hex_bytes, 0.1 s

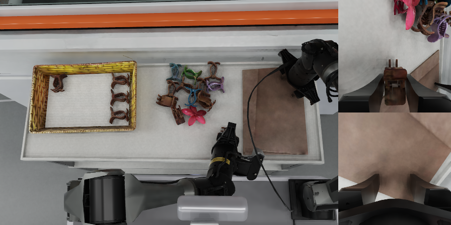R 265 906 311, -2 100 4, -45 -4 89, 51. L 80 887 159, 20 73 66, 20 -69 70, 29. Camera 846, -9 96 25, 100 9 0

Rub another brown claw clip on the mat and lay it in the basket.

8008008008008008006B68057FF7FE8088038147A2
